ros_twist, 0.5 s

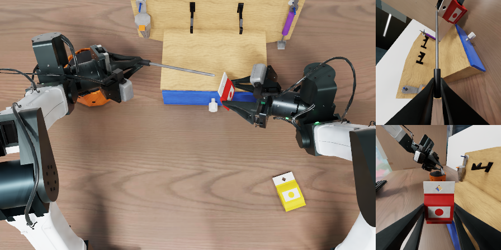R 373 -41 139, 29 94 -17, 95 -30 -3, 47. L 443 162 150, 42 -87 -25, -53 -2 -85, 13. Camera 11 34 915, 35 2 -94, 1 -100 -2

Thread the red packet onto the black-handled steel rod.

right_twist: {linear: {x: 0.002, y: -0.001, z: 0.001}, angular: {x: 0.00, y: -0.01, z: -0.01}}
right_gripper: {position: 0.003}
left_twist: {linear: {x: 0.000, y: 0.000, z: 0.000}, angular: {x: 0.00, y: 0.00, z: 0.00}}
left_gripper: {position: 0.000}
